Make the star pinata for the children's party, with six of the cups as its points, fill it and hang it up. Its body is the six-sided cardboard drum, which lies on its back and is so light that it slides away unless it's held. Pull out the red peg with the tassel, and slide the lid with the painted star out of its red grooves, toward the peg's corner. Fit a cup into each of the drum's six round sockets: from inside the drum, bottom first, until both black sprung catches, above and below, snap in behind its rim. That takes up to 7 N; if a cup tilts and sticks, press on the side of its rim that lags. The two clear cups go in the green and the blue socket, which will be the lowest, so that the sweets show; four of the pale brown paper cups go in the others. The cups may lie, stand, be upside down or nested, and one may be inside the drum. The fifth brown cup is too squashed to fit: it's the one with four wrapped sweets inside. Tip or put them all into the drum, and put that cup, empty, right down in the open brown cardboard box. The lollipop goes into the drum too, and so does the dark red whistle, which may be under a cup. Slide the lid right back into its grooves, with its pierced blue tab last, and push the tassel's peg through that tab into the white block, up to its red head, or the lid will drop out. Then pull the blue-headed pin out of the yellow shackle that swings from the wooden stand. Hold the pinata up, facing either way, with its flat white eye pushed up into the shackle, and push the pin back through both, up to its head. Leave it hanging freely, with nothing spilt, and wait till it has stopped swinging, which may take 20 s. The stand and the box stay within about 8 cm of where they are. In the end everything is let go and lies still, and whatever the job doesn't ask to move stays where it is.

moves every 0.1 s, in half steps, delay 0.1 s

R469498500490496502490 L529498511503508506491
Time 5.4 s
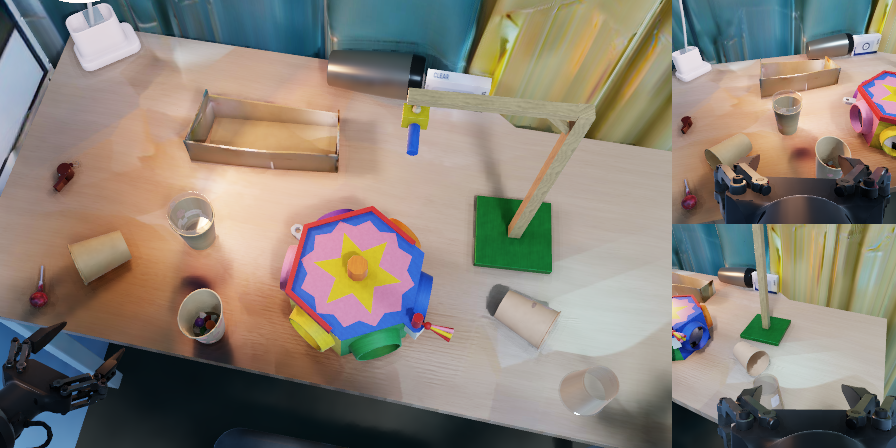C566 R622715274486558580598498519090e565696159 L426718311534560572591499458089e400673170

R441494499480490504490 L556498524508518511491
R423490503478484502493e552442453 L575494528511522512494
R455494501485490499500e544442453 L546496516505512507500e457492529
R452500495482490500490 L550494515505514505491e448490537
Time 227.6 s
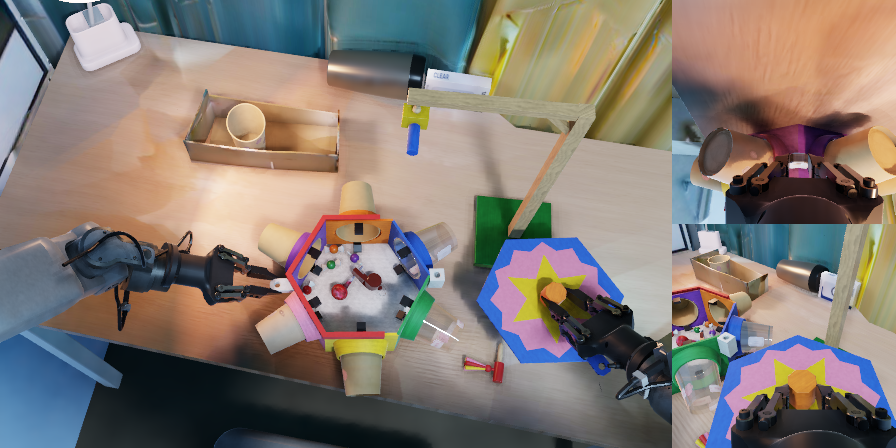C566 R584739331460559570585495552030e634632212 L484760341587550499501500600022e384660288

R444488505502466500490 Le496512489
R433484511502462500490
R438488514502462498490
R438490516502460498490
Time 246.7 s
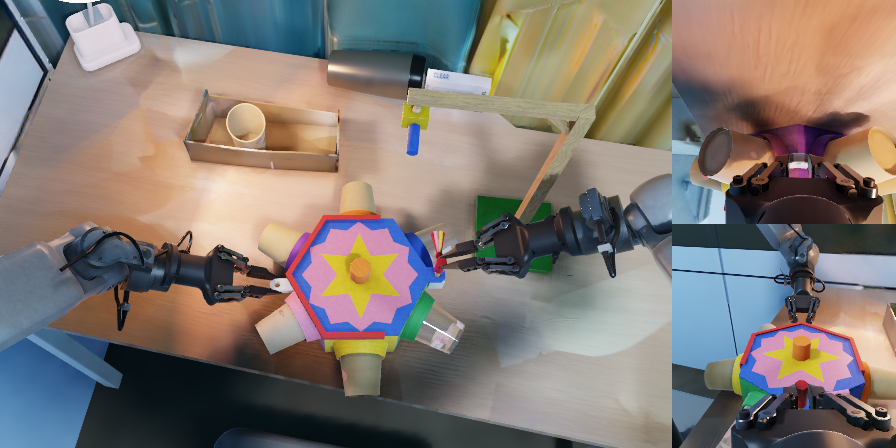C566 R543734340413550496494497600014e613646266 L484759341587550499501500600022e383665284

R498518500
R500514500
R500506500
R500504500
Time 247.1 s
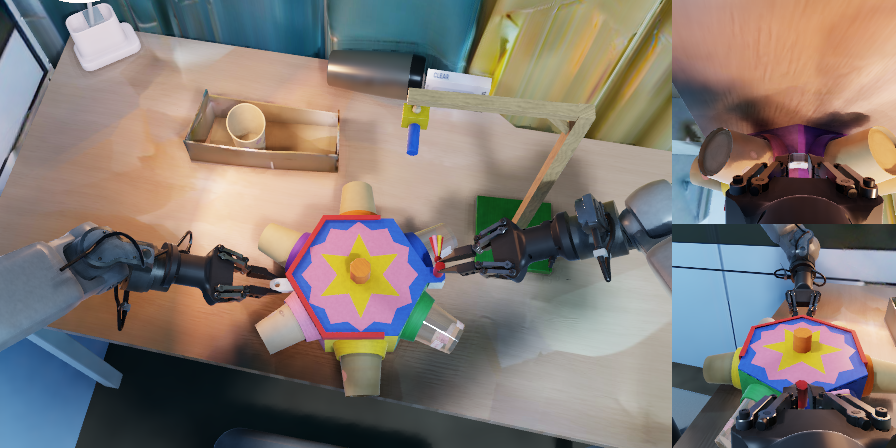C566 R543738340413550496494497600014e612648267 L484759341587550499501500600022e383665284

R500506500
R500508500
R500510500
R500506500
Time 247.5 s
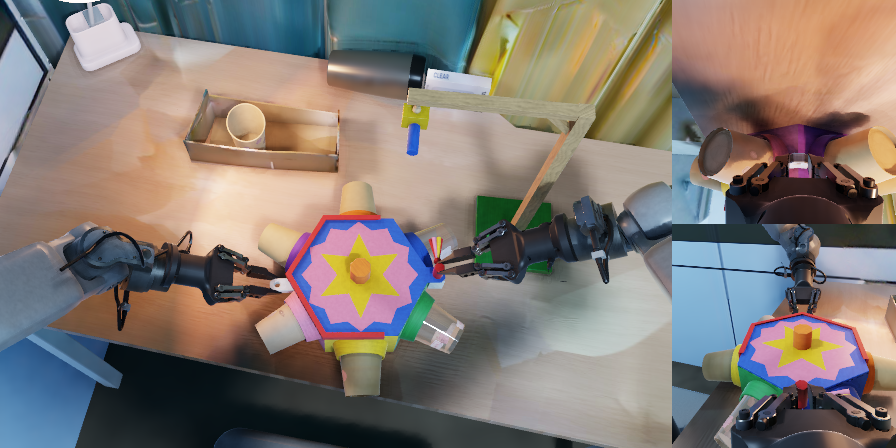C566 R543740340413550496494497600014e611649267 L484759341587550499501500600022e383665284

hold
hold
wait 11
R500504498500500500514 L500500500500500500521
R500504498500500500514 L500500500500500500521
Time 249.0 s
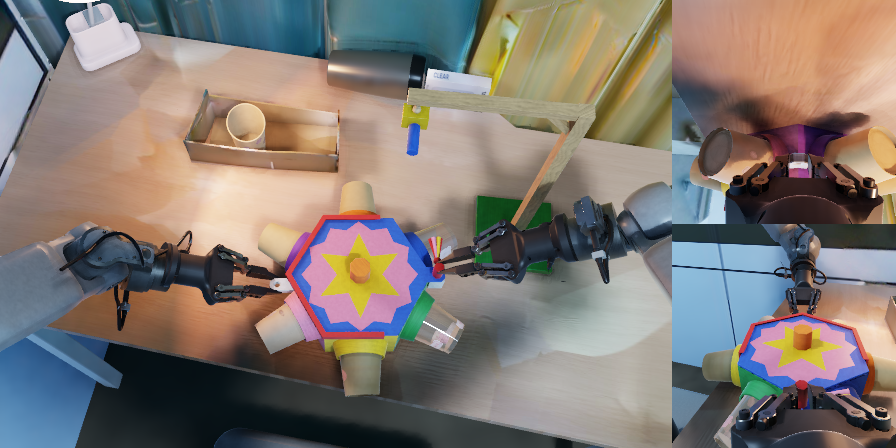C566 R543740340413549496493497600015e611650268 L484759341587550499501500600022e383665284

R500502500500502500511 L500500500500500500518
L496502501500500500506
R506500499
R508500500 L496502503
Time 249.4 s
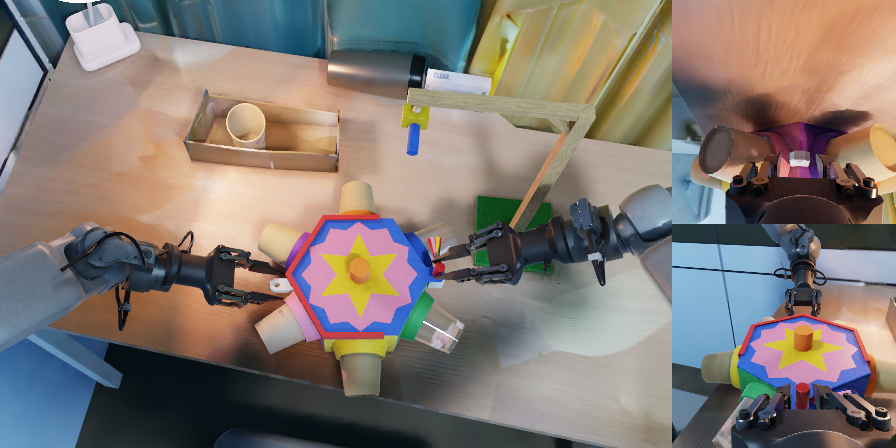C566 R542740340413549496494497600027e611649267 L484759340587549499501500600042e382664284

R506500501 L496502503
R506500501 L496502503
R515460505507500497500 L462472501
R522422510515498493500 L429442502500496502500
R520422519523498491500 L459434518500496502500
R510448518525498491500 L518436519500502500500
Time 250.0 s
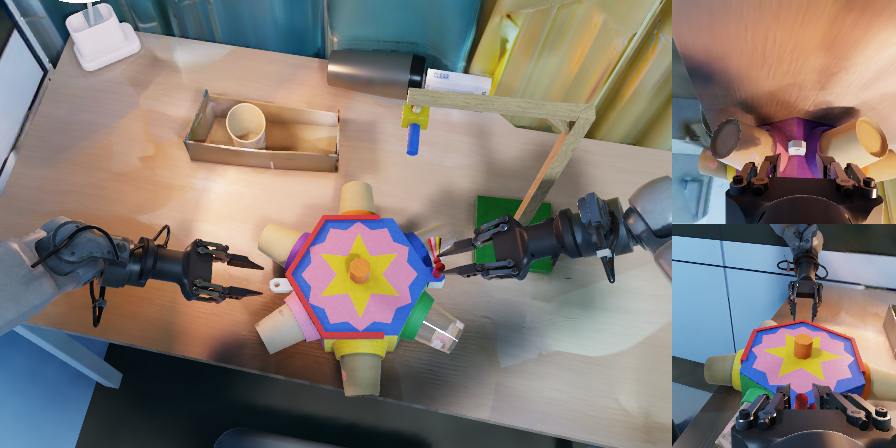C566 R543733340415552498492490599027e615644264 L475752342586551500500500600042e378659281

R500464510523498493500 L545434522502506498500
R500464510525498493500 L540438525
R502466510525498491500 L538442527500502498500
R500464510523498491500 L540442525500504498500
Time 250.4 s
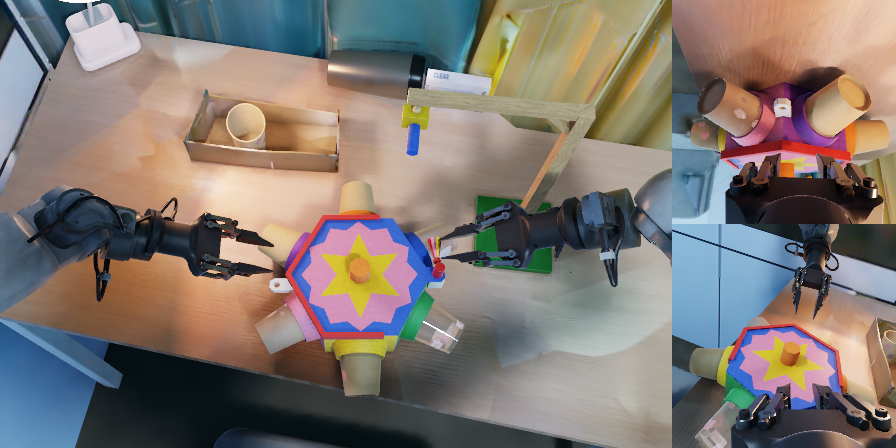C566 R543726343418557506489474596027e620638259 L482740346587550498502500600042e377656283

R502476508513498495500e516500477 L523466516
R503478507515498495500e515504475 L524464518
R502476512521500494500 L530456519498502502500
R498468511523500493500 L542438526
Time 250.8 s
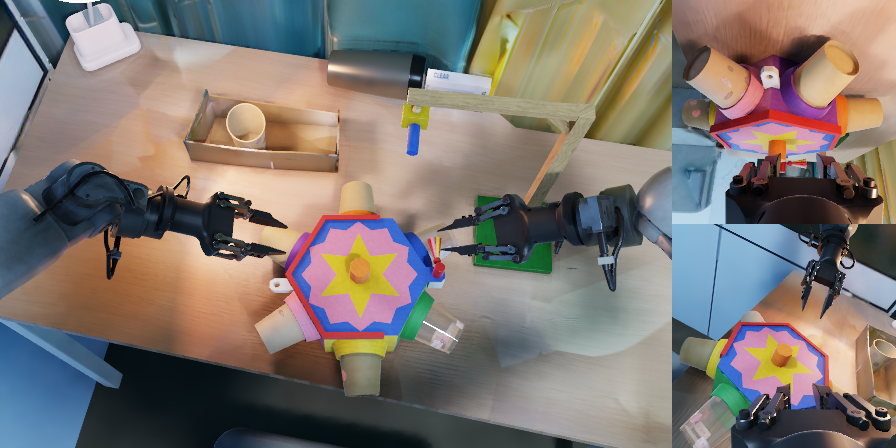C566 R542722344421559512485462591027e623636255 L488732351586550497503501600042e379654286

R502474510513500495500 L526460517
R502474510515498495506 L523466514502504500500
R503472514521498492506 L528458519
R498464513523498493500 L538442529500502500500
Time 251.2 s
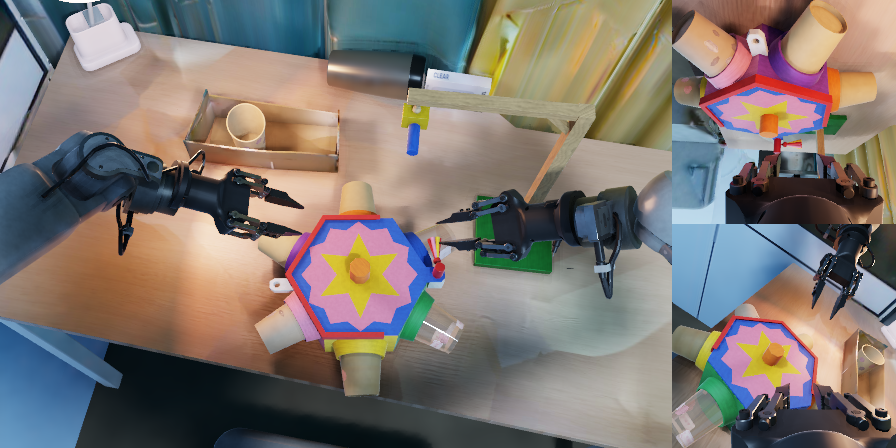C566 R541718346423561518482451586030e625634251 L494722354586550495506500600042e381652289

R502474510515500495500e510502478 L520464520
R502476510515500495500e510504478 L520466520500502500495
R500474510521500494500 L525460524500502500495
R500470510523498493500 L537442532
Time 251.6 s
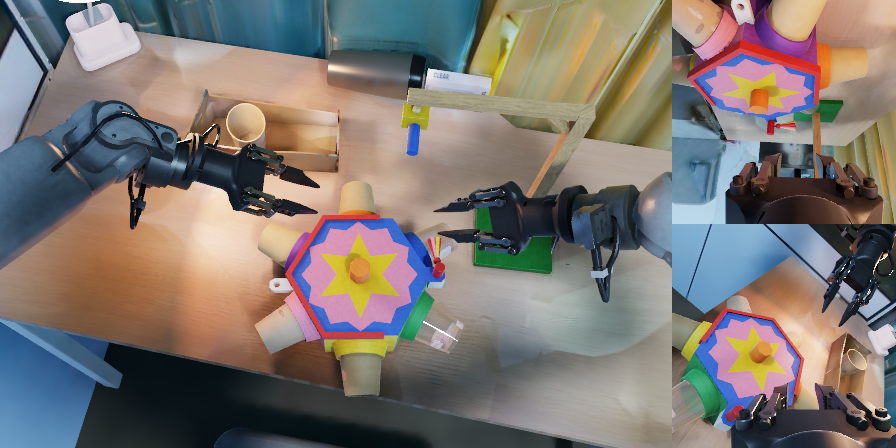C566 R540713348425561525478441578032e627634247 L500713358586550493507500600040e385651293

R503478507513498495500 L520466520
R502476512515500495500 L520466519500502500500e516482521
R501472514521500492500 L527460523e524478528
R498466513523498491500 L537444532
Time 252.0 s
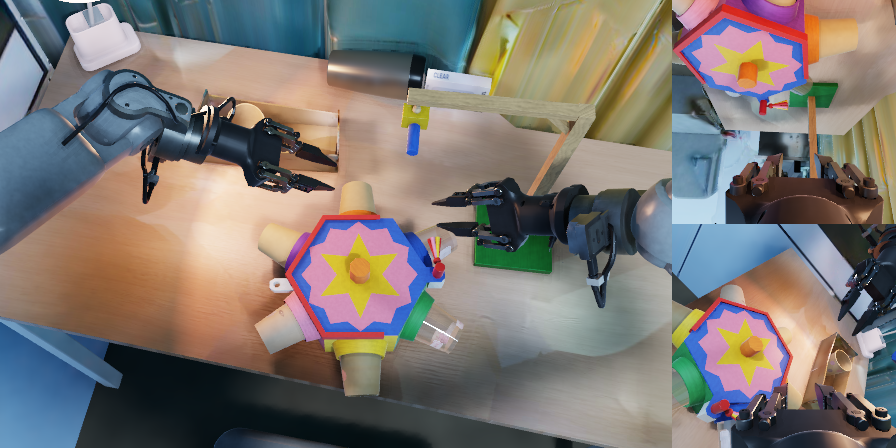C566 R539710349428561532474433570032e628633244 L506704363587549492509500600038e388648297

R502474510515500495500 L518470519
R502476510515500495500 L518468519500502502500
R502472512521498494500 L525458526
R499464515525498493500 L537440532500502500500
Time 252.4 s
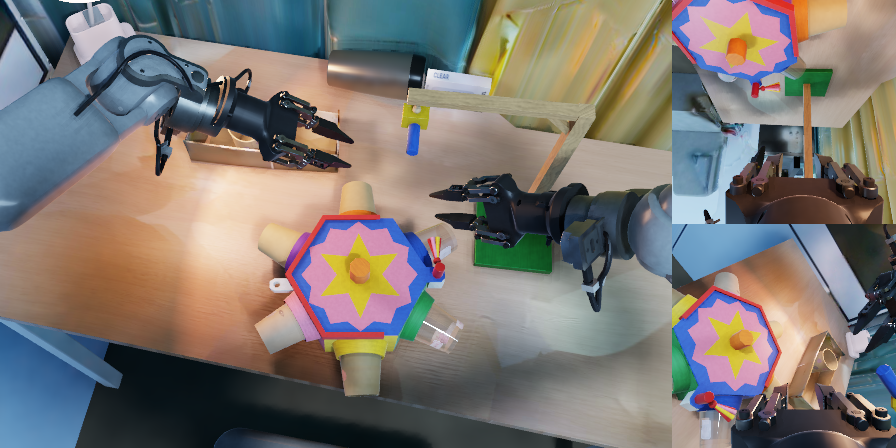C566 R538705351430560538470426560032e629632242 L512696367586550491510500599038e393645302

R504476509515500495500 L518466521
R502476508513500495500 L519468523500500500500
R503472514521500492500 L525460526500502500500
R499466515525498493500 L536442530
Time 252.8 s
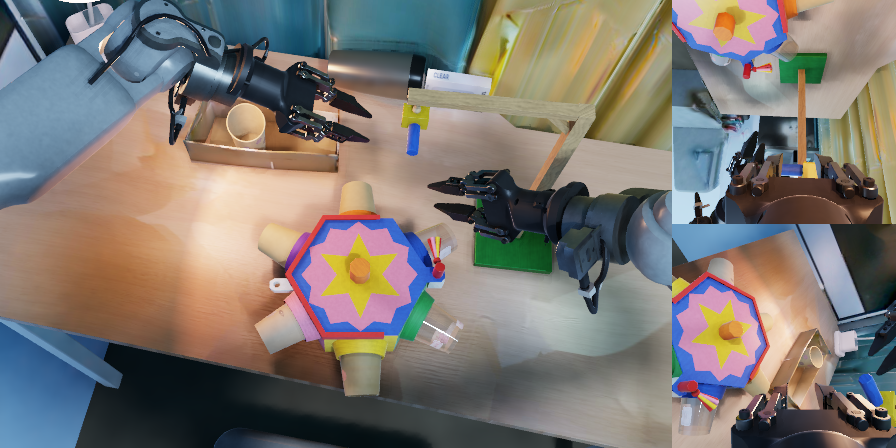C566 R537701353432558545465420550032e630632239 L518687371586550489512500599038e399642306

R502476510515500495500 L519464523
R502472512519500492500 L502490512
R499460516531496490500 L494504503
R495454517533496490500 L496504501
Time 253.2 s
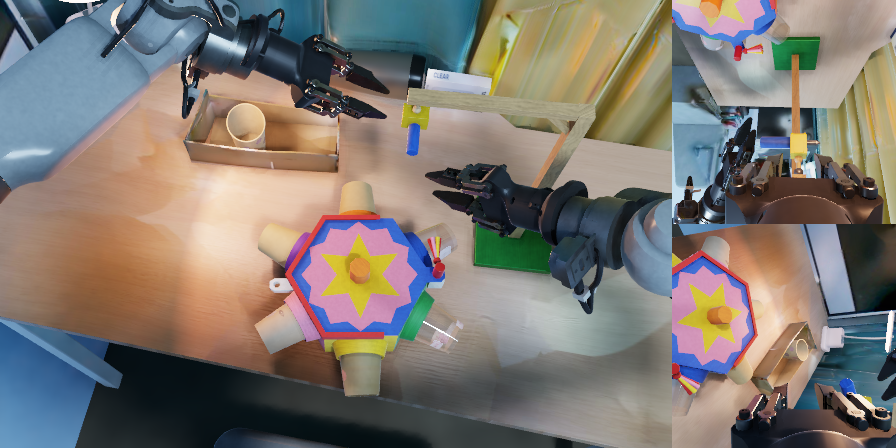C566 R536696355434554552460416536032e631632237 L522680374586549490513499599038e403640309

R499464515529498490500 L498506500
R498468511523498493500 L498506500
R503482507511500496500 L498504500
R503486506509502496500 L498504500
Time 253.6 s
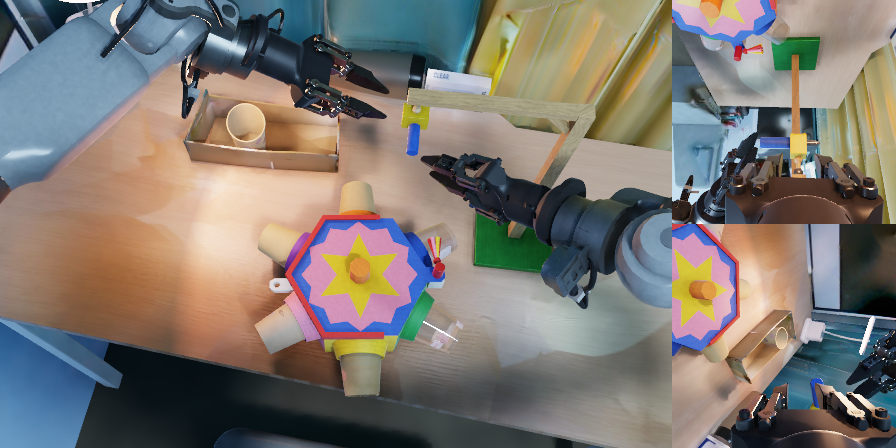C566 R534690357435547559454413519032e631632235 L522681374586549490512499599038e403640309

R504482509511502496500 L498504500
R501482506512500498500 L498506500
R505484507512500498500 L498504500
R505488505509500496500 L498504500
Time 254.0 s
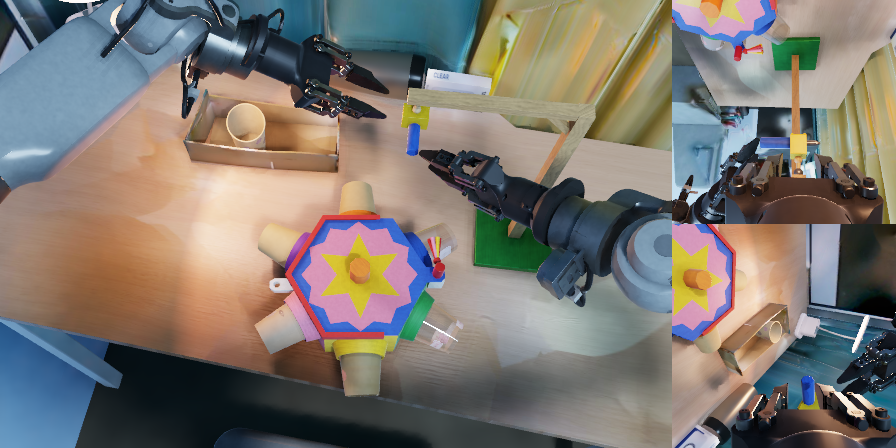C566 R534687358436544563452413512032e631632235 L522681374586549490512499599038e403640309

R505488507509500496500 L498504500
R503486507509500496500 L498504500
R505490507506502499500 L498504500
R505492503 L498504500
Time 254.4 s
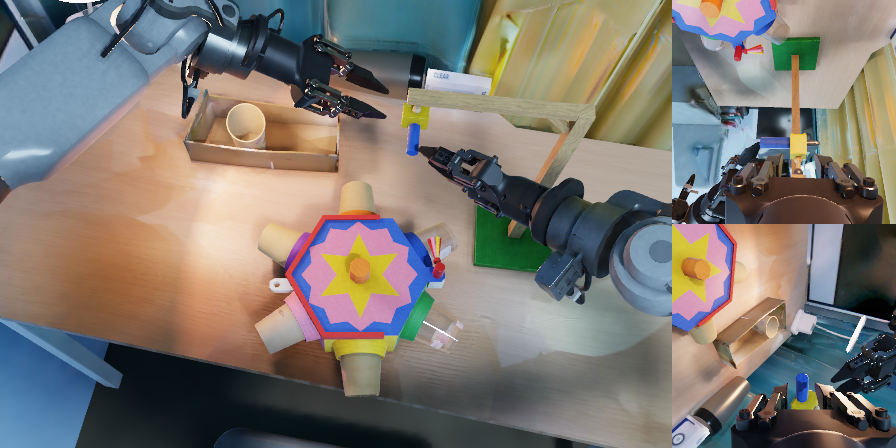C566 R533686359436542565450414507032e631632234 L522681374586549490512499599038e403640309

R507494503
R507496505
R507496505
R507496505
R507496505
R507496505
R507496505
R507496503
R507498503
R504498501
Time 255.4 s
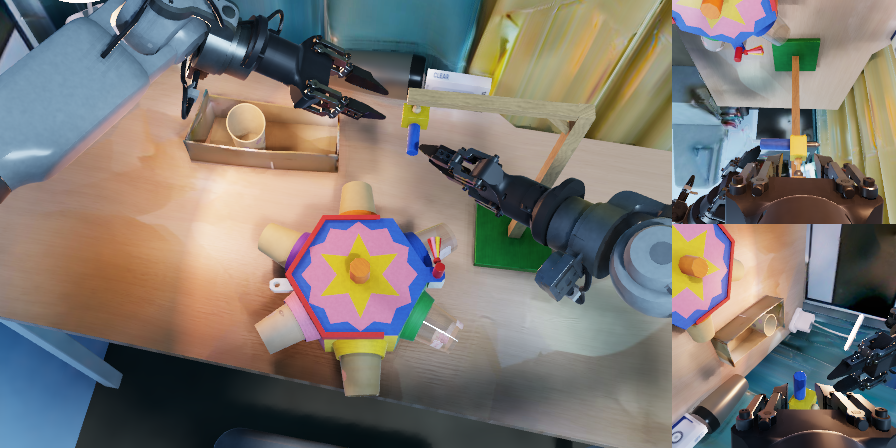C566 R534685359437542565450414507032e631632234 L522681374586549490512500599038e403640309

hold
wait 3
R487508515 L516510499
R473516528 L532520498
R465522527 L539522492
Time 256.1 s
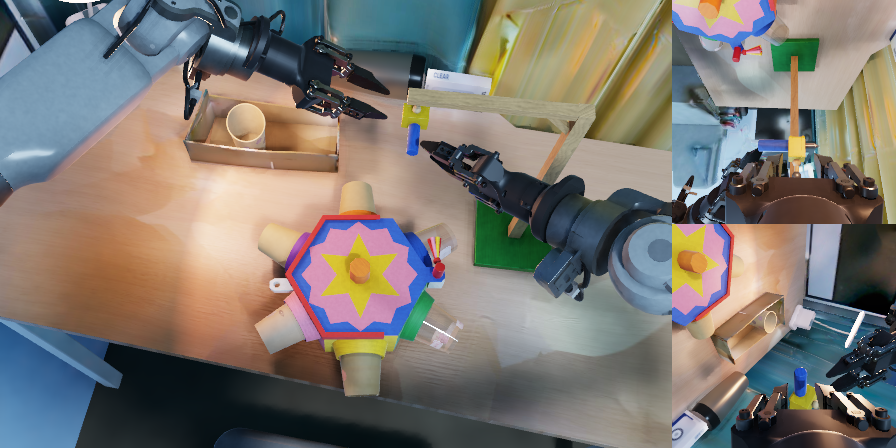C566 R533685361437541566450414507032e631632236 L523682374586549490512500599038e404640309

R468520523 L533518493
R480514512500498500468 L518510499500502500463
R491508504500500500468 L508504498500502500463
R498506500498500498479 L500500502500500500475
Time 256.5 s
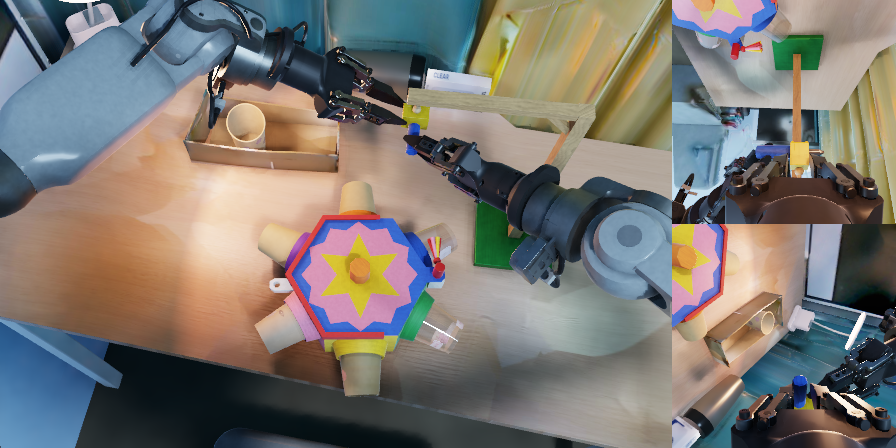C566 R529688365437541566450414506019e629633242 L529685373586549489513500599023e408642311

R500506500498500498485 L500500502500500500480
R500504500500500500485 L500500502502500500480
R500504500500500500485 L500500502502500500480
R497504482
